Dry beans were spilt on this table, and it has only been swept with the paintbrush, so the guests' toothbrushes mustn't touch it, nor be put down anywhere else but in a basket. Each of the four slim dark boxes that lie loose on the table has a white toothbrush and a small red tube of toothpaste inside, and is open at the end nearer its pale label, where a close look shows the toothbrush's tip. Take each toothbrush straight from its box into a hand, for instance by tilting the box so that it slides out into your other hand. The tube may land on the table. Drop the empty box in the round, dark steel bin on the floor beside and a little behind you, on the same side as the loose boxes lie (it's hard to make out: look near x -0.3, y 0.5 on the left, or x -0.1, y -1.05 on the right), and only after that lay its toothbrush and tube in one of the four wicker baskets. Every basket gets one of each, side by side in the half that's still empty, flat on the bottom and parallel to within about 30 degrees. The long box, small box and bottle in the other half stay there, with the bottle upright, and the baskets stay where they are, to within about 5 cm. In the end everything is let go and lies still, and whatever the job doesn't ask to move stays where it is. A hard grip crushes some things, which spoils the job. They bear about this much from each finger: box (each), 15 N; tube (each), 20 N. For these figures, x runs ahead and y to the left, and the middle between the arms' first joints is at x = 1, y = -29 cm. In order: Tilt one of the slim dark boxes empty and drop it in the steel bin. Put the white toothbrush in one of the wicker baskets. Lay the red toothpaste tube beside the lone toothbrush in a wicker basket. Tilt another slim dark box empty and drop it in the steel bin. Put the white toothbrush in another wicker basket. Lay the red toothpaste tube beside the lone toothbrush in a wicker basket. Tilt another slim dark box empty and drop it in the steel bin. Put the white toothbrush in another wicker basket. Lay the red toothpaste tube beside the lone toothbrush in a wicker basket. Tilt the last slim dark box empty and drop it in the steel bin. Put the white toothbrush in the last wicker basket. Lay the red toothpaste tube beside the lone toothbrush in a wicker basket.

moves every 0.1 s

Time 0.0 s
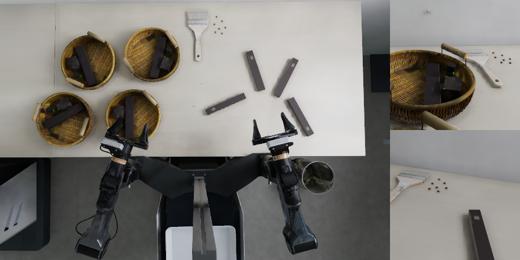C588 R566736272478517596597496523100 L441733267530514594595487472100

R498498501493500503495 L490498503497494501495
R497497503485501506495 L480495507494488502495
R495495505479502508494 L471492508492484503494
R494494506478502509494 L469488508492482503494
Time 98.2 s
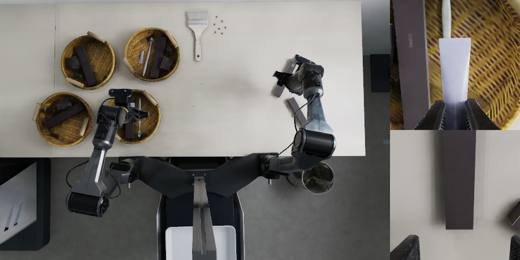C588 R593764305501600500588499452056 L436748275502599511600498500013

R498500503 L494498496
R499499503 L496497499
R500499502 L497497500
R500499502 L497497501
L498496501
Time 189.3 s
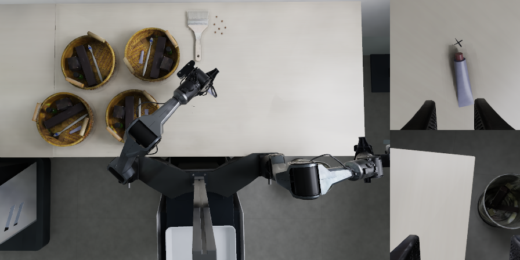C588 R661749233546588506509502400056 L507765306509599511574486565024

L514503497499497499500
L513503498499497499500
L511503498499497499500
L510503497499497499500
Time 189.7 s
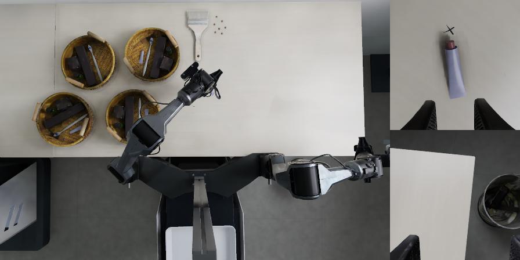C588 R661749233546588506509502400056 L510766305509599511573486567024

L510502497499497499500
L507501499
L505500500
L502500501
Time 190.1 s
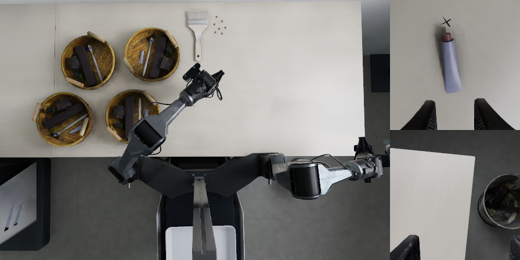C588 R661749233546588506509502400056 L512766304509599511573485567024

hold
hold
hold
hold
hold
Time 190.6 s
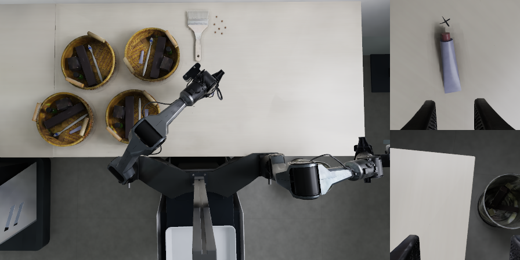C588 R661749233546588506509502400056 L512766304510599511572485568024

hold
hold
hold
L499510504498498501512
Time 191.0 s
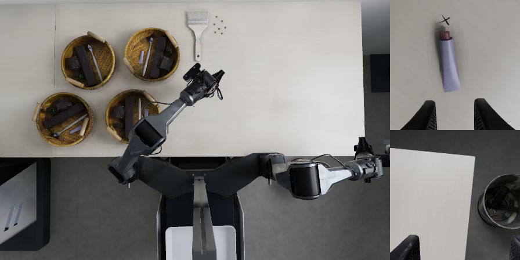C588 R661749233546588506509502400056 L512766304510599511572486568027

L498520508496496502512
L497527509495495503506
L495527509496495504500
L494521508497495503500
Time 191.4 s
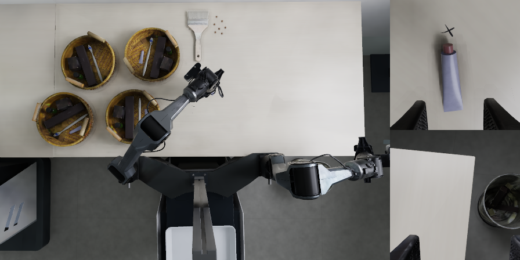C588 R661749233546588506509502400056 L512775306506600506569491572035

L496512506498497502500
L497509505
L497508504499499501500
L497509503
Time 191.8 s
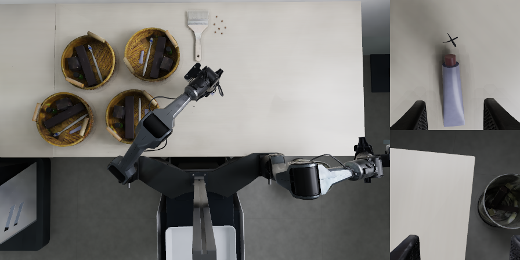C588 R661749233546588506509502400056 L512778307504600504568494573035

L497510503499499501500
L498509503
L499509503499499501500
L499508504
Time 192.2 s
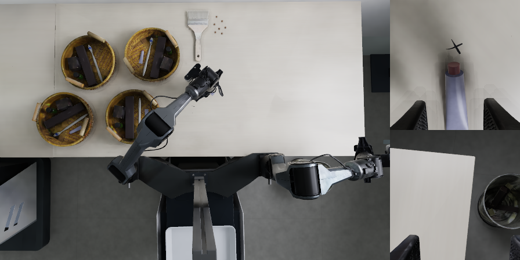C588 R661749233546588506509502400056 L512781307503600503568496573035

L499505503
L498502502
L498500503
L498500503
L498500502
L498500502
L498500502
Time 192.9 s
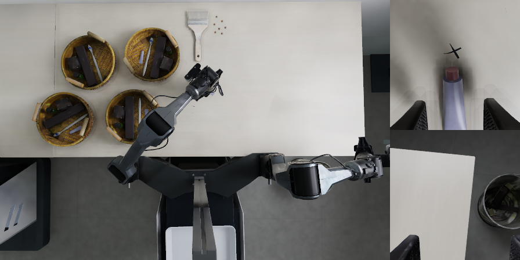C588 R661749233546588506509502400056 L512782307503600503567496574035

hold
hold
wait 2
L500505500500500500495
L500510500500500500495
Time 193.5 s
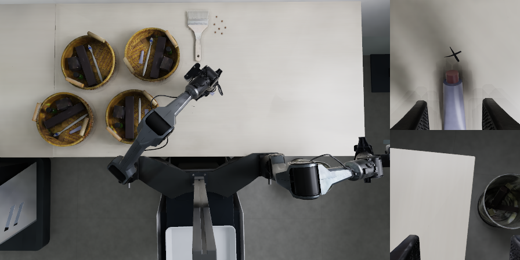C588 R661749233546588506509502400056 L511782307503600503567496574033

L500512500500500501494
L500513499500500501494
L500510499500500500494
L500506500500500500494
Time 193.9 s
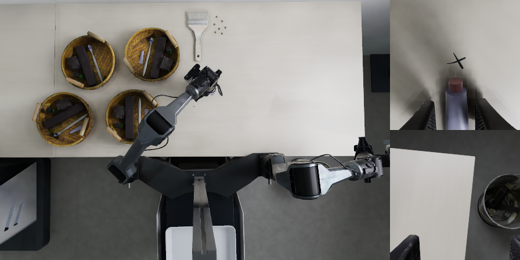C588 R661749233546588506509502400056 L511785307502600502567497574024

L501504500500500500494
L501503500500501500494
L501502500500501500494
L501502500501501500494
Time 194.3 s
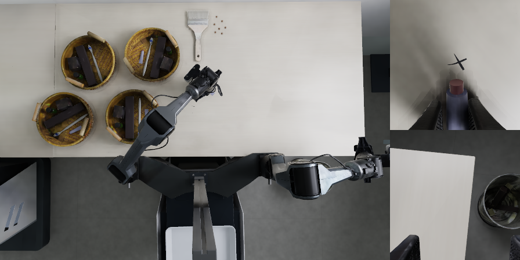C588 R661749233546588506509502400056 L511785307502600502567497574016

L501502500501500500494
L501502500500500500495
hold
hold
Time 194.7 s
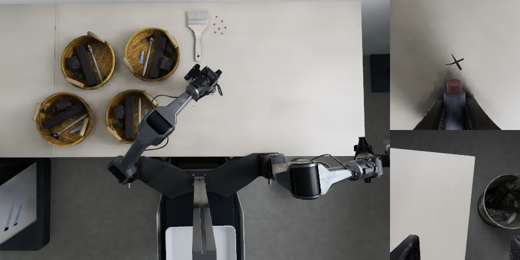C588 R661749233546588506509502400056 L511785307502600503567496574013

hold
L500501499500500500507
L499487500501500499500
L499472500502500499500
L493461502503502498500
L487452504504503498500
L477454506503505499500
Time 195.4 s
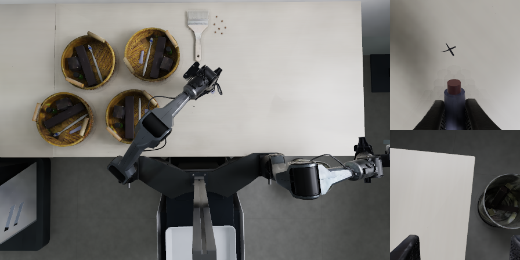C588 R661749233546588506509502400056 L510776308506600506568492573013

L468459508503506500500
L462464509502507500500
L460466508502508501500
L459468507503508501500
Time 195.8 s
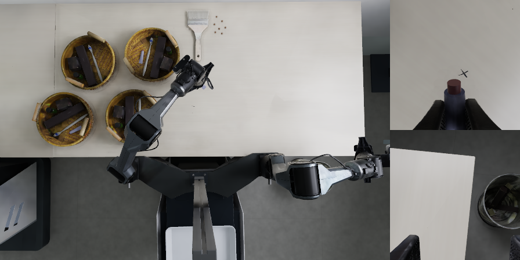C588 R661749233546588506509502400056 L500766311506599508573490568013

L459469507503508501500
L459472508503508501500
L458474511504508501500
L457478513504507501500
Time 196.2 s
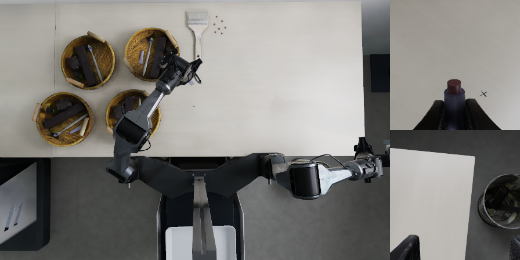C588 R661749233546588506509502400056 L488759315507599510578488561013

L457481515504506502500
L458484518504506502500
L458486520504505502500
L457488520504505502500
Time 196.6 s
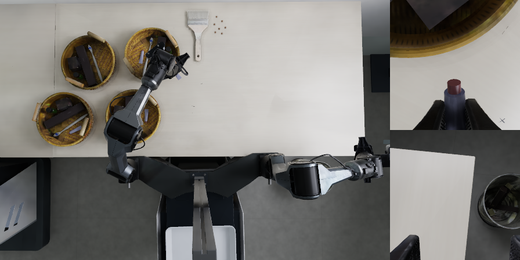C588 R661749233546588506509502400056 L475756321506599512581488557013

L457488520504505502500
L456488519504505502500
L457488518504505503500
L456487517505504503500
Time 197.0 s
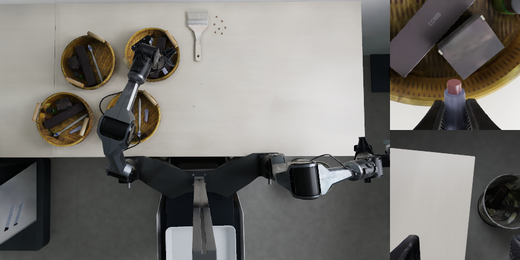C588 R661749233546588506509502400056 L462756326505599514584488553013

L456486517505504503500
L456485516505505503500
L455485516506505503500
L455484515506505503500
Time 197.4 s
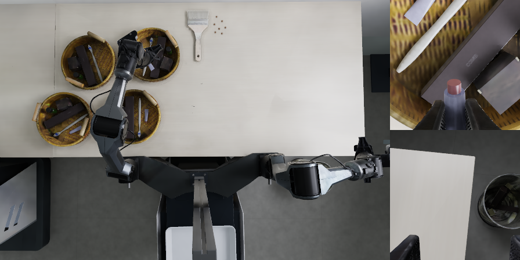C588 R661749233546588506509502400056 L448755330503599515586490549013

L455483514506504503500
L454483513506504503500
L454483512506504503500
L454483511506505504500
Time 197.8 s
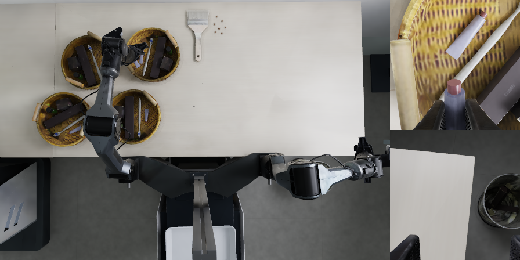C588 R661749233546588506509502400056 L434754333502599517588491546013

L454483509506505504500
L453483507506504504500
L453483506506504505500
L452483505506504505500
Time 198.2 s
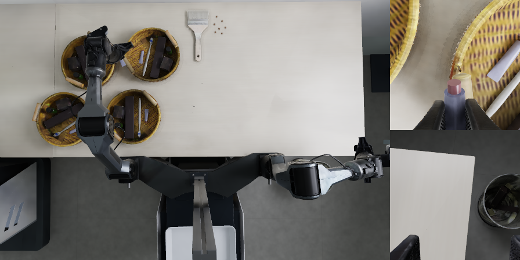C588 R661749233546588506509502400056 L420753334500598519590492542013

L452483504506504505500
L452483502506504505500
L452482501506504506500
L456482499505504506500
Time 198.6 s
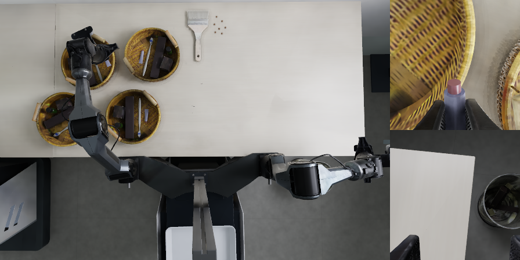C588 R661749233546588506509502400056 L405752333497598521592495538013

L461483499505504505500
L467484499505503505500
L478485500504502504500
L482485501504502503500
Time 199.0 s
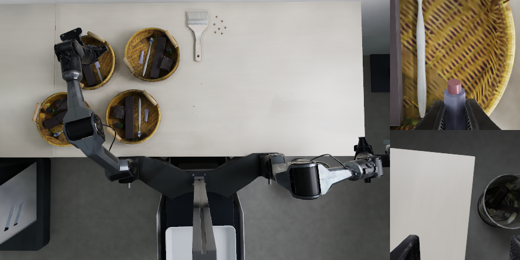C588 R661749233546588506509502400056 L396751332495597522593497536013

L483485500504502503500
L484486500504502503500
L484486499504501503500
L486486500504501503500
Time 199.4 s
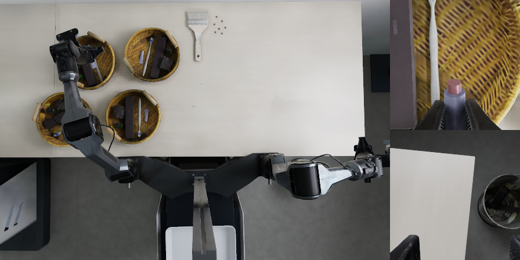C588 R661749233546588506509502400056 L393750332494597523594498534013

L487486500503501503500
L487487500503501503500
L487487500503500503500
L489488500503500502500
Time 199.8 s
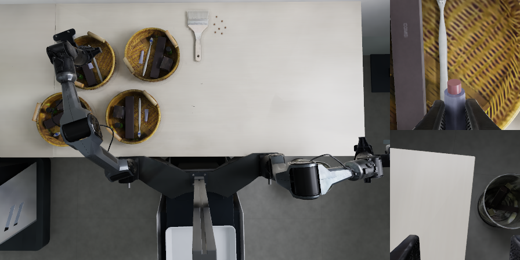C588 R661749233546588506509502400056 L390750331493597523594499534013

L492488500503500502500
L494488501503500502500
L495488501503500502500
L496488502503500502500
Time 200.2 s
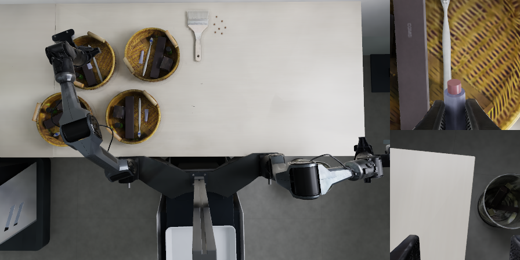C588 R661749233546588506509502400056 L389750331493597523594499534013

L496488502503500502500
L496490501503500501500
L497492501
L498496501
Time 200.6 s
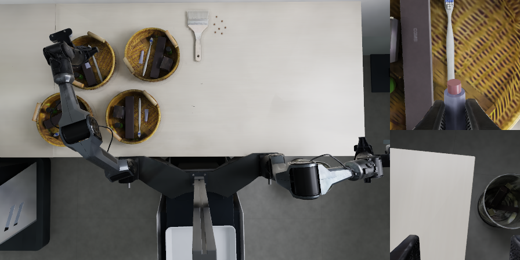C588 R661749233546588506509502400056 L388747331491596525594500534013

hold
hold
hold
L504511507498500499500
L507522513495500498500
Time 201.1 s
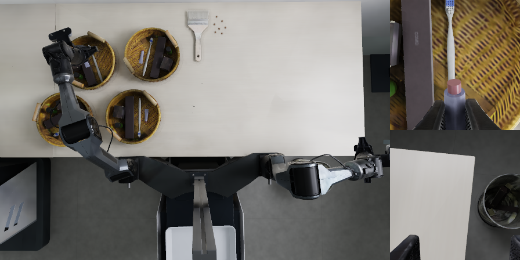C588 R661749233546588506509502400056 L388747333491596526594500534013

L510532516493500498500
L514540514491500497500
L515543509490500496500
L514543507490500496500
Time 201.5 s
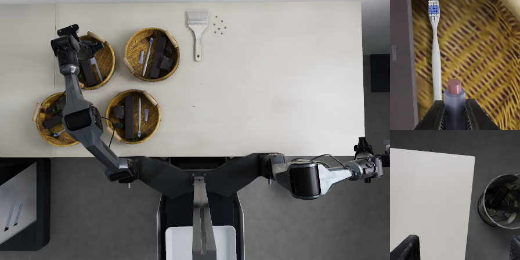C588 R661749233546588506509502400056 L390758338493598520594500533013

L511543504490499497500
L510544501491499497500
L508542498492499498500
L506537498493500498500
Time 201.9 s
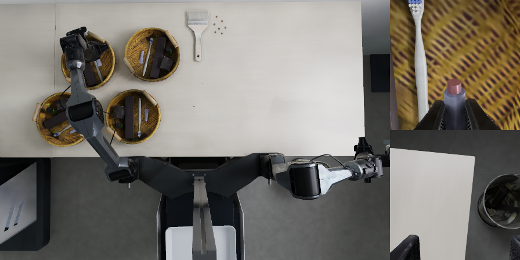C588 R661749233546588506509502400056 L392770339496599513594500533013

L504531499495500498500
L504522499496500499500
L504518499497500499500
L503516499
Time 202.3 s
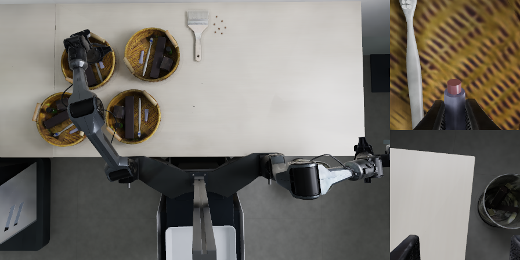C588 R661749233546588506509502400056 L392776339497600509594500533013

L503516500
L503517499497500499500
L504517498496500499500
L504517497496500499500
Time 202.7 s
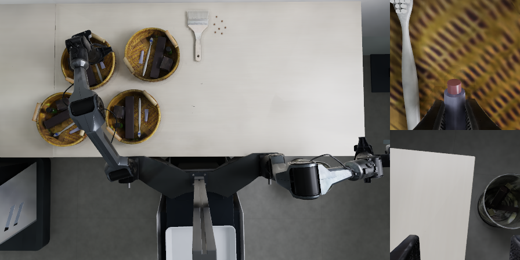C588 R661749233546588506509502400056 L392780340497600509594500533013

L504515497497500499500
L504513497497500499500
L504510498
L503509497
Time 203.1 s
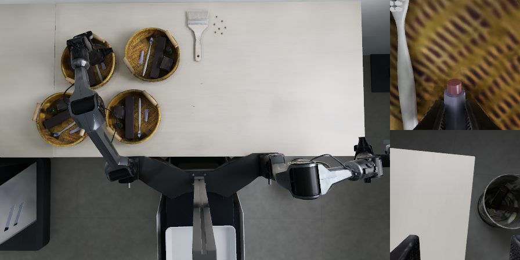C588 R661749233546588506509502400056 L392782339497600507594500533013

L503506498
L503506498
L503506498
L504506497
L504505497
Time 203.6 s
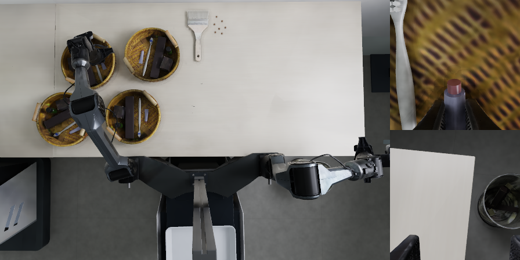C588 R661749233546588506509502400056 L392783339497600507594500533013

L503503498
L502502498
L502502498
L501501498
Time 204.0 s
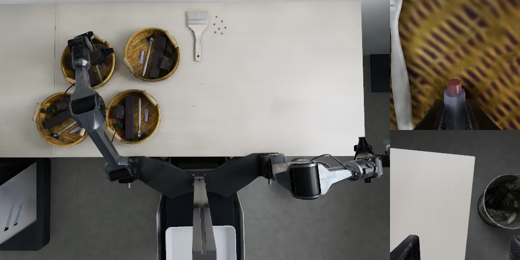C588 R661749233546588506509502400056 L393783339497600507594500533013

hold
hold
L500501499500500500514
L500501499500500500514
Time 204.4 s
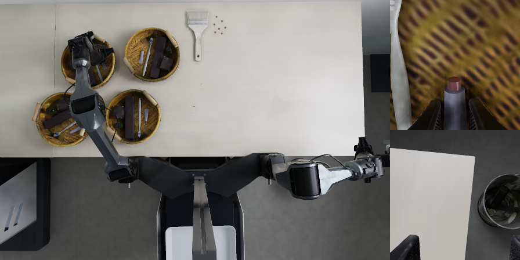C588 R661749233546588506509502400056 L393783339498600507594500533022

L500501499500500500509
hold
hold
hold
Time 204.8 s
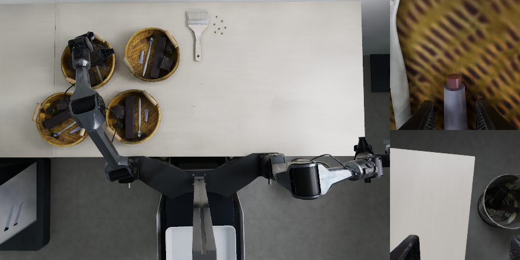C588 R661749233546588506509502400056 L393783339498600506594500533026

L500485500501500501500
L500470500503500501500
L500457500505500501500
L500450500506500502500
L500451500506500502500
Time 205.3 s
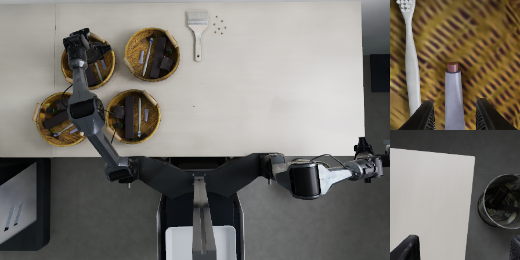C588 R661749233546588506509502400056 L393772340496599512594500534026

L500453499506500502500
L497454495507498502500
L493453491507496502500
L489455485507494501500
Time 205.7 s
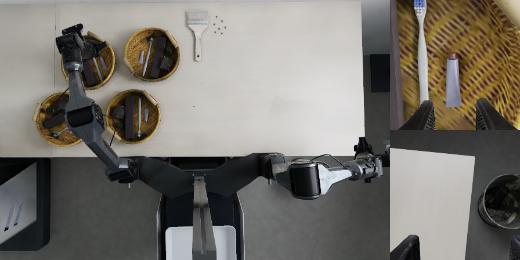C588 R661749233546588506509502400056 L393757338494598519594499535026

L485459480506493501500
L482463475505491501500
L481465472505490501500
L482466470505489501500
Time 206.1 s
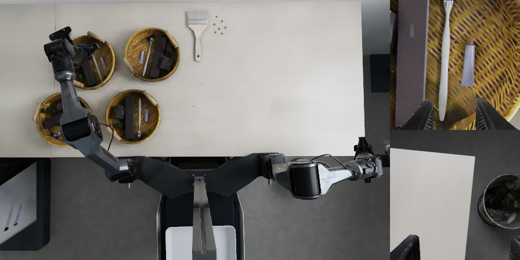C588 R661749233546588506509502400056 L389746331492597523590498543026

L482467469505489501500
L483468469505489501500
L484469468505489501500
L485470466506489501500
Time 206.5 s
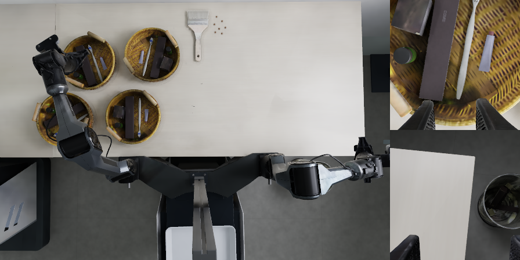C588 R661749233546588506509502400056 L385736321488596527585496553026

L486471464506489501500
L488473463506489501500
L489473464506489501500
L490475463506488501500
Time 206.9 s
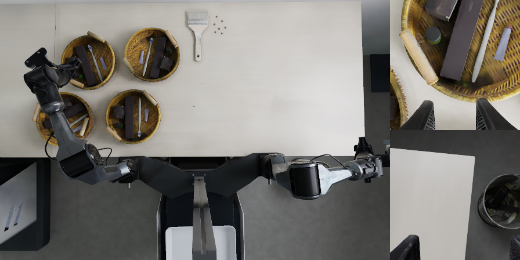C588 R661749233546588506509502400056 L382727309484594531578493562026

L491476462506488501500
L493479460506488501500
L494480459506488502500
L496483461506489502500
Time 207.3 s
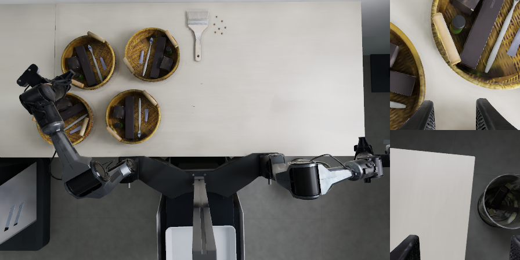C588 R661749233546588506509502400056 L381721296480592534570490571026

L497486466506490502500
L497489472505491501500
L496492483504494501500
L497493486503495501500
